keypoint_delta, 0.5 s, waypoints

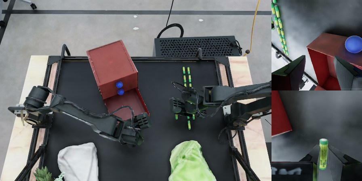R 187 963 329, -52 86 0, 86 52 -1, 9. L 3 932 280, 48 75 46, -80 59 -12, 39. Camera 1037, -1 91 42, 100 1 0

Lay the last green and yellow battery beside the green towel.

R512501491538524500525509500 L507510477467501518481499527
